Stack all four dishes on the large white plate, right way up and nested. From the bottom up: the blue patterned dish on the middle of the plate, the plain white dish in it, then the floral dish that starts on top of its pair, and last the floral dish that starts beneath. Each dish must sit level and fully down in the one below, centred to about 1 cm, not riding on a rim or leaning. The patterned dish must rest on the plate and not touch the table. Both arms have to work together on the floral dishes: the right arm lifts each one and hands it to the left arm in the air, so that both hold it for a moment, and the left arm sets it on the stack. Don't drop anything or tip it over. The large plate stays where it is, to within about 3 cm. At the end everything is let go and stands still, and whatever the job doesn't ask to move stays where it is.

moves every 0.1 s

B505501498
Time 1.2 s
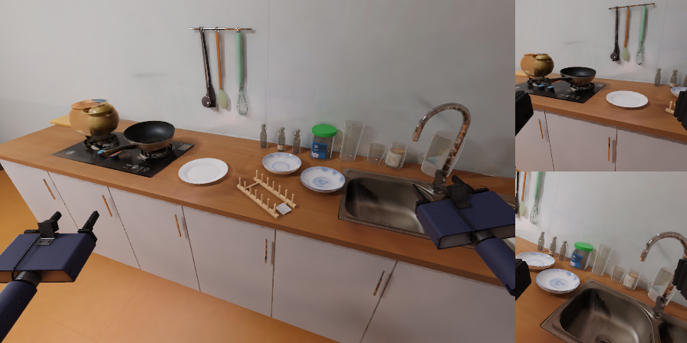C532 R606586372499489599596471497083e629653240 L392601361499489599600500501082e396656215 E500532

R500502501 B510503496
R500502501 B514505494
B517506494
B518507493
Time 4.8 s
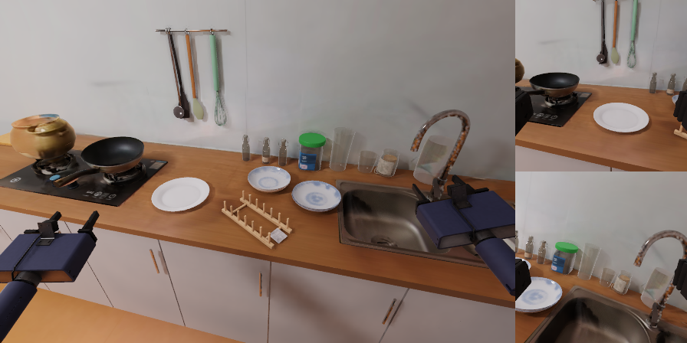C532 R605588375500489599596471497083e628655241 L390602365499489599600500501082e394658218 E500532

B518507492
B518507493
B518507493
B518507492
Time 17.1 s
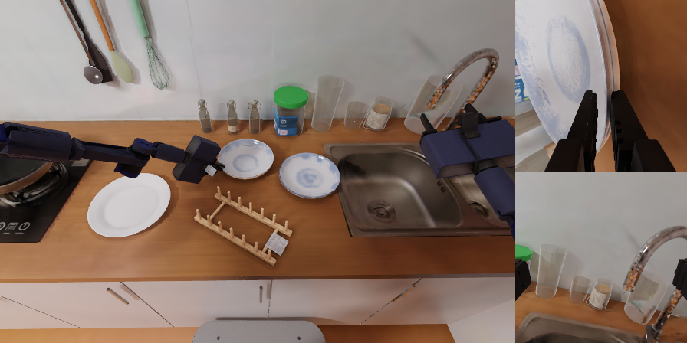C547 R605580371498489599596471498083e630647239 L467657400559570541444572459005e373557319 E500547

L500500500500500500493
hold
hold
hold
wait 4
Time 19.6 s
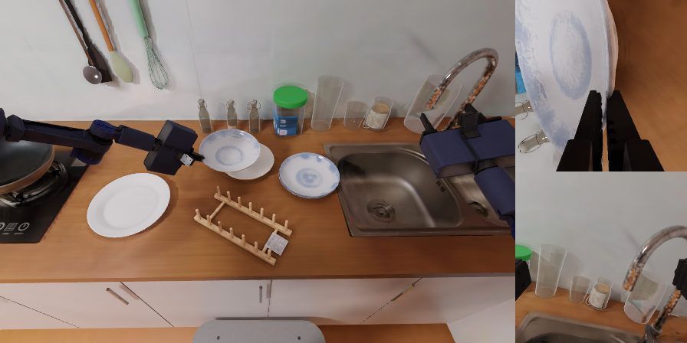C547 R605580371498489599596471498083e630647239 L451638391560570539444572458003e356539310 E500547

L450499478499498498498
L451498478499498498498
L451499478499498498498
L452498478
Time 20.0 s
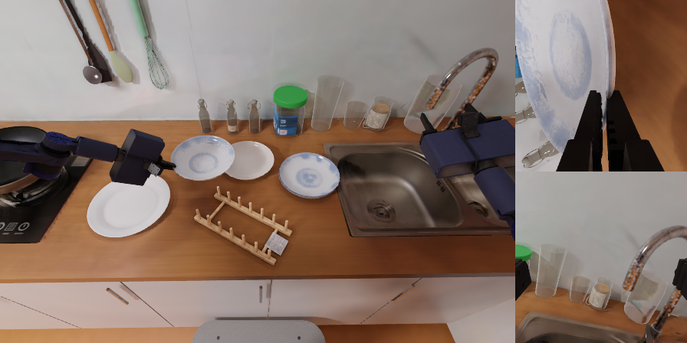C547 R605580371498489599596471498083e630647239 L430638381560569540446572456003e338540297 E500547

L450499477500498499498
L451499478499498498498
L451499478499498498498
L451498477
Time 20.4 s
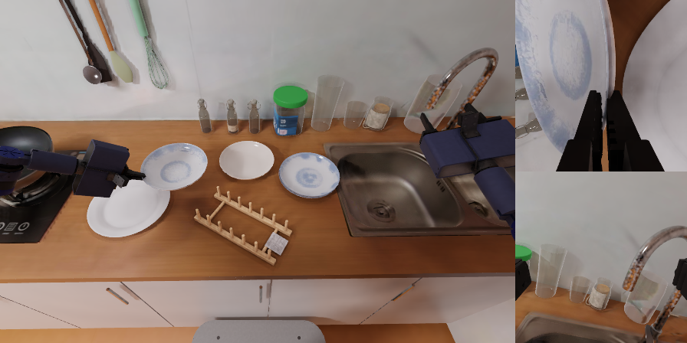C547 R605580371498489599596471498083e630647239 L409639371561569540448573455003e323541280 E500547

L452497477500498498498
L452498478499498498498
L452499478
L454500479500499498498
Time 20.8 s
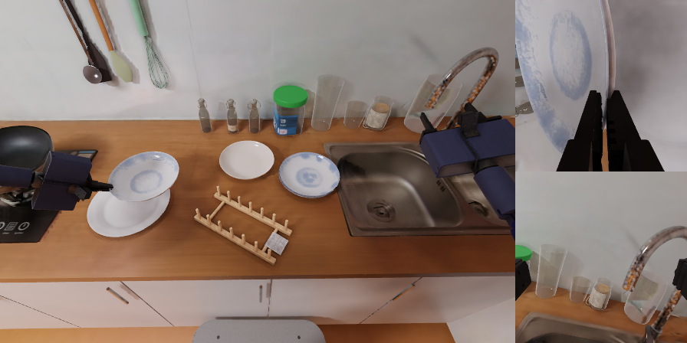C547 R605579371498489599596471499083e630647239 L390639360562568540450573453003e313545262 E500547

L460508482
L465515485500498499498
L477523490
L488528495
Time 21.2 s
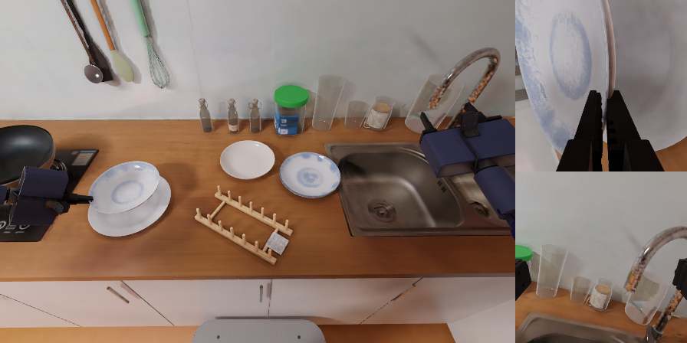C547 R605579372498489599596471499083e630647239 L377647354562567542453574452003e308556250 E500547

L495525496
L498518498
L499509499
L500503498
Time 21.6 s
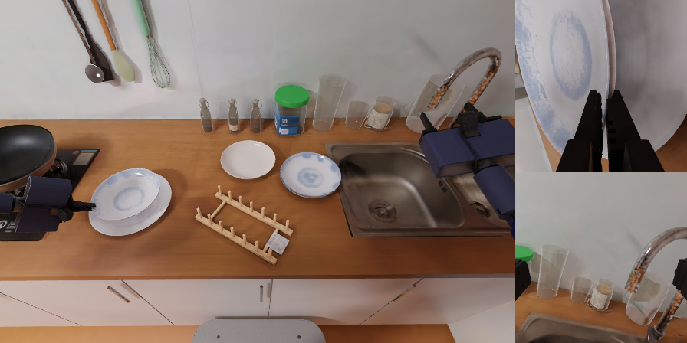C547 R605579372498489599596471499083e630647239 L376653354562567542452574452003e309555253 E500547

hold
hold
hold
hold
L499505500499501500498
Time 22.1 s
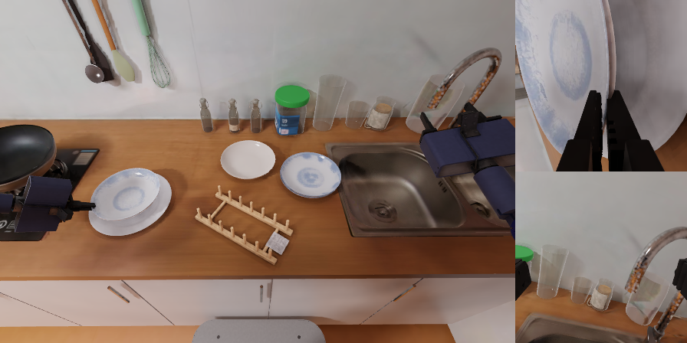C547 R605579372498489599596471499083e630647239 L376653354562567541452574452003e309555254 E500547

L497509500499503500498
L498512499499503501498
L499512499
L500510499
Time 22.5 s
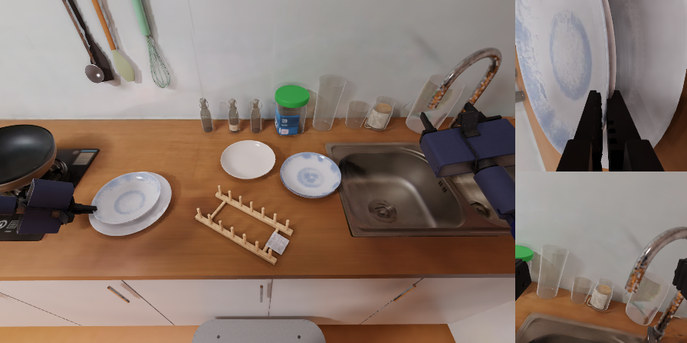C547 R605579372498489599596471499083e630647239 L375657353562568539451573453003e310555257 E500547

L500508499
L500506500
L500506499
L501504499
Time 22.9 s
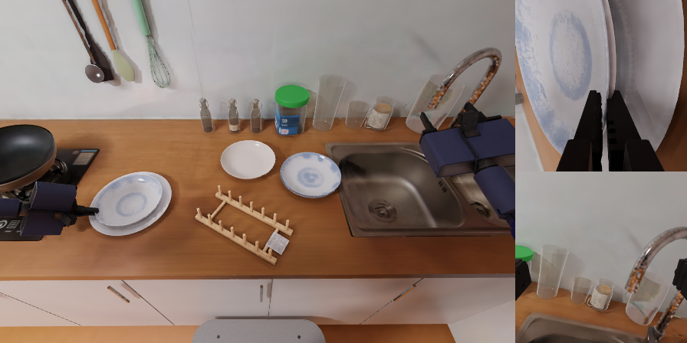C547 R605579372498489599596471499083e630647239 L375659353563567539450573453003e311555259 E500547

L501502500
hold
hold
hold
L500500499500501500514
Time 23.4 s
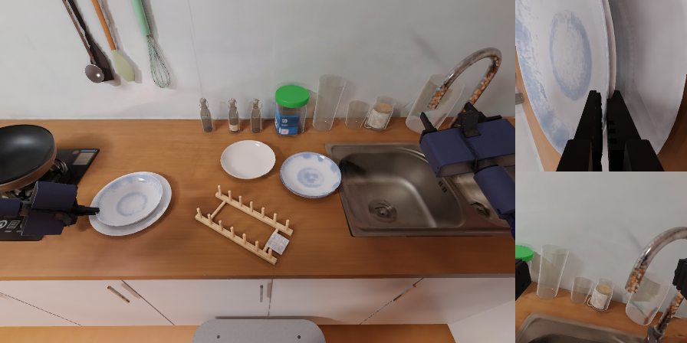C547 R605579372498489599596471499083e630647239 L376659353563567539450573454004e311555259 E500547

L500500500500501500508
hold
hold
hold
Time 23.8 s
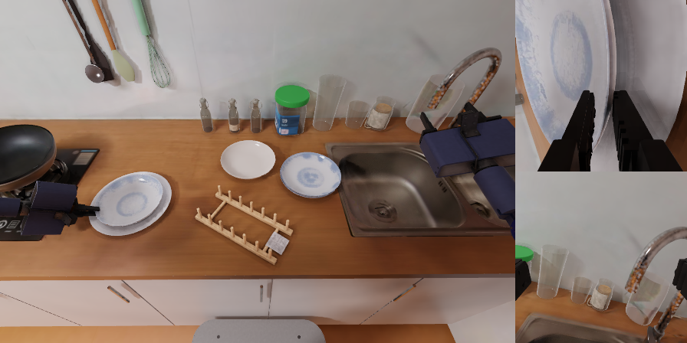C547 R605579372498489599596471499083e630647239 L376659354563567539450573454010e311555259 E500547

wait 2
L496496498
L493493496
L490488495
L488485493
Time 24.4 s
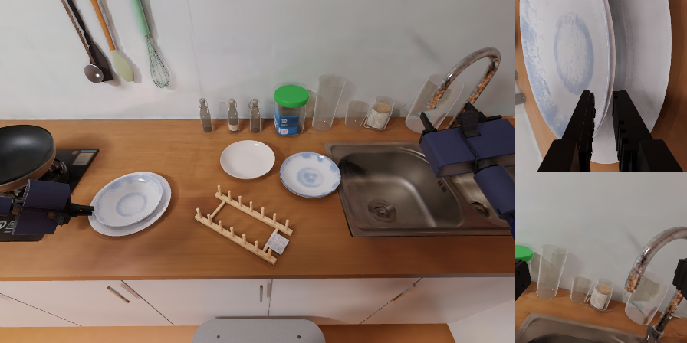C547 R605579372498489599596471499083e630647239 L372655352563568538450573454010e309556254 E500547

L491475496501500500510
L494467498501500500510
L508469506502500501505
L521477511
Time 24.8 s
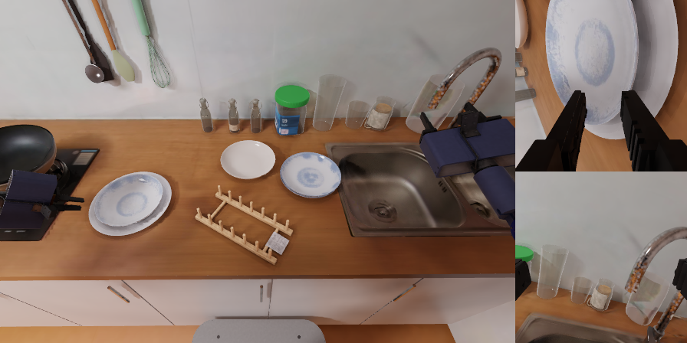C547 R605579372498489599596471499083e630647239 L373644351563568539450573453020e308560247 E500547

L539487517501501501500
L551495522501501502500
L557502523
L558504523500502502500
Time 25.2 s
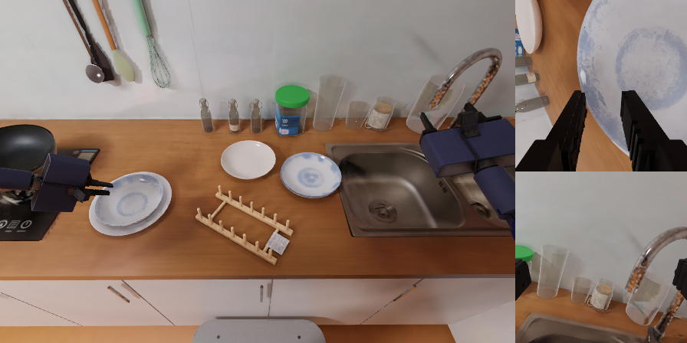C547 R605580372498489599596471499083e630647239 L393641362561568540449573454020e314548265 E500547

L561505523500502502500
L561504524500502502500
L560504524500502502500
L559504524501501503500
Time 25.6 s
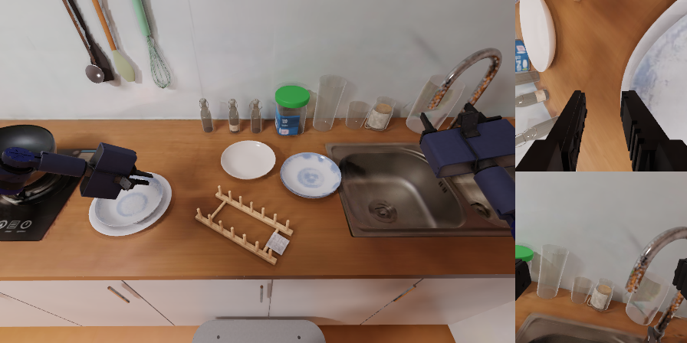C547 R605580371498489599596471499083e630647239 L419642373560570539445572457020e328544287 E500547

L561503524
L561502525501501502500
L560503525501502502500
L559502524501502502500
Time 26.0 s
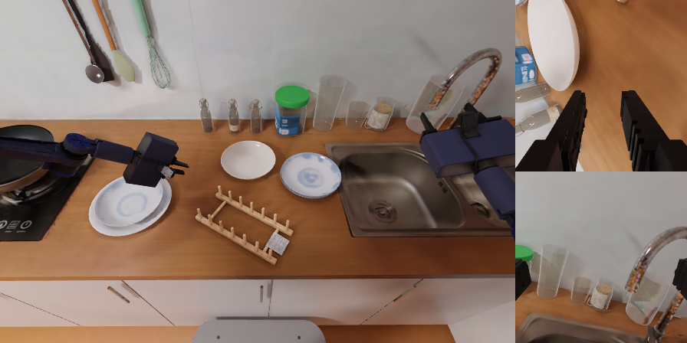C547 R605580371498489599596471499083e630647239 L443642385558571540443571458020e347542305 E500547

L555509523
L548515522500501502500
L537521517
L529524514
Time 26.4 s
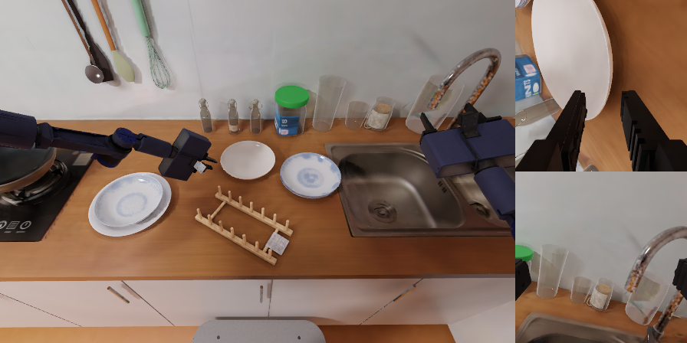C547 R605580371498489599596471498083e630647239 L462648394557572540441570459020e366546316 E500547

L518520509
L511515505
L505507503
L502501501
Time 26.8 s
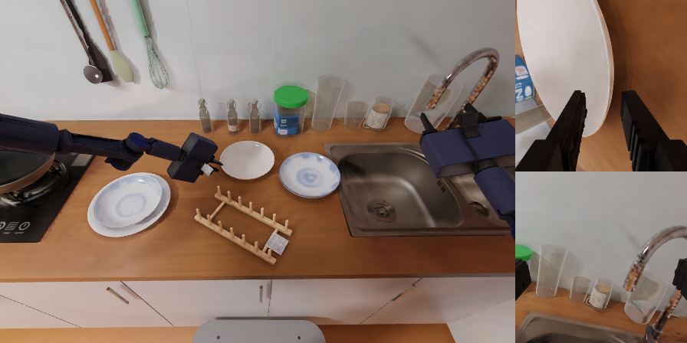C547 R605580371498489599596471498083e630647239 L465653397557572540441569458020e370552318 E500547

hold
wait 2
L502505501
L504510503
L506513504
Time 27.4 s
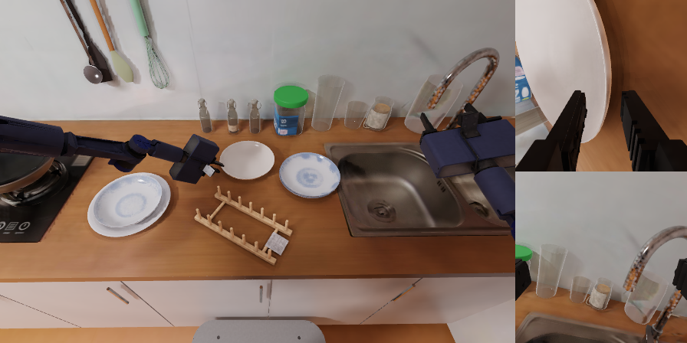C547 R605580371498489599596471498083e630647239 L466656398557572540441569458020e372554318 E500547

L508513505
L508510504
L506508503
L503505501501500500480
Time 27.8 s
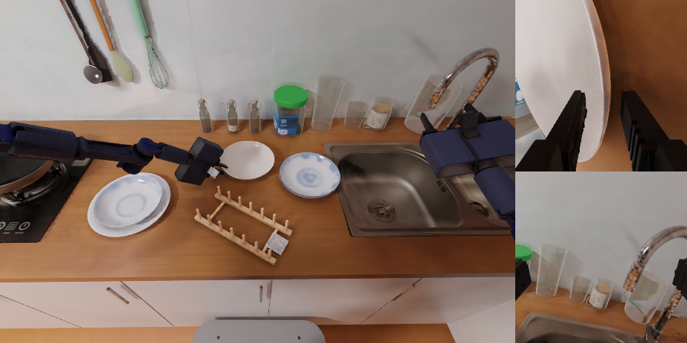C547 R605580371498489599596471498083e630647239 L468660399557572540441569458014e375558319 E500547

L501502500501500500480
L500500500500500500492
hold
hold
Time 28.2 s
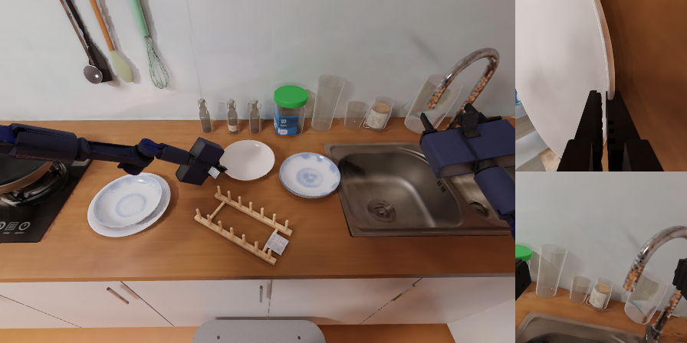C547 R605580371498489599596471499083e630647239 L469660400557572540442570458002e375559319 E500547

hold
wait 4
L501500500500500500514
L501500500500500500513
L500500500500500500508
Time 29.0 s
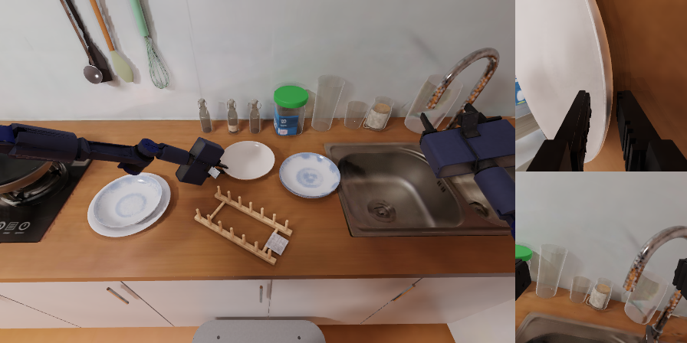C547 R605580371498489599596471499083e630647239 L469660400557572540442570458015e375559319 E500547

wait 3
L499499500
L499499499
L499499499500500500485
L500499500500500500485
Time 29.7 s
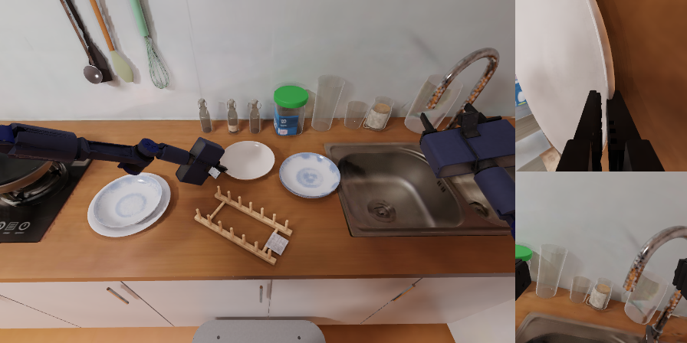C547 R605580371498489599596471499083e630647239 L469660399557571540442570459003e375559319 E500547

hold
hold
hold
hold
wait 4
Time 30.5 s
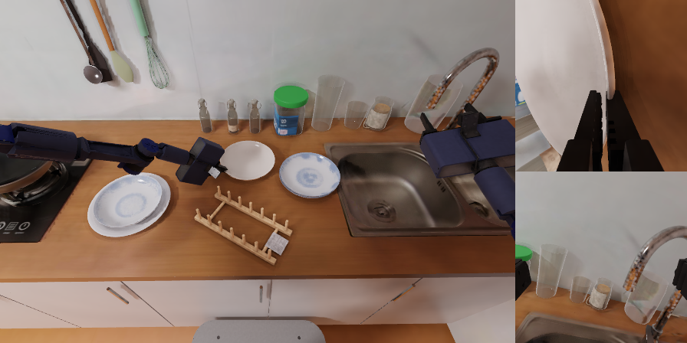C547 R605580371498489599596471499083e631646238 L469659399557572540442570459003e375558319 E500547

R498504500500498497460 L500495500
R496507500500496495460 L500489500
R493517501500491489460 L499476500
R490525501500487483460 L499466500
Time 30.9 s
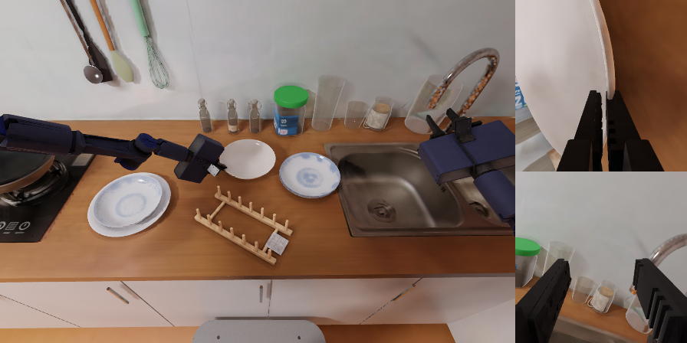C547 R603584372487489599591459507028e645639236 L469654398557572539440569459002e374552319 E500547

R486532500500483477473 L494462498
R484539500500480474489 L488460496
R483541500499479473500 L475470491
R483542501499479472500 L464478486500499499498
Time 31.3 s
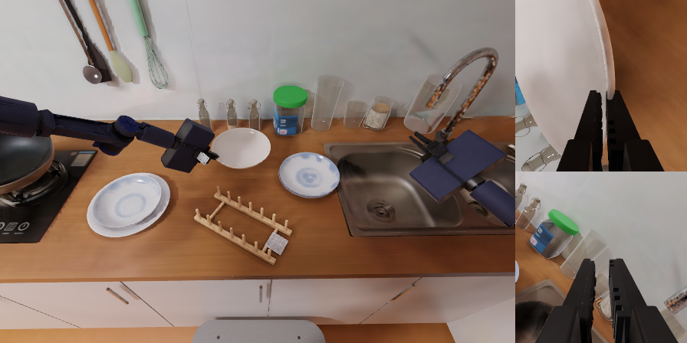C547 R595600372457500590564429530008e678609237 L462640394557572539441569459003e367540315 E500547

R484541501500479471500 L456489482
R486529504500484480500 L450497480
R493518502500489486500 L470498489
R497510499501493490500 L491498498
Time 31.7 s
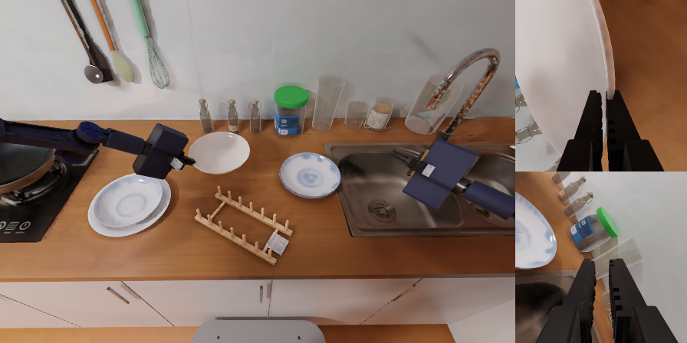C547 R589613372440514579535416542008e689577252 L446639388557572539442570457002e351538307 E500547

R496508502502493490500 L479499490
R494517500501491487500 L480500490
R490522501501487483500 L473499489
R492515501501489486500 L480499491
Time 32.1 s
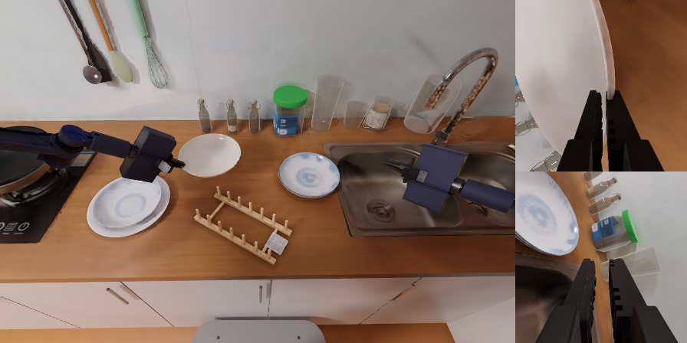C547 R587622372434526570513412545008e687562262 L438638383557572540442570458002e344538301 E500547

R490520502502486480500 L471499488500499498498
R485533501501481475500 L458500481
R484534502501479474500 L452500478
R483534502501479474500 L450498478
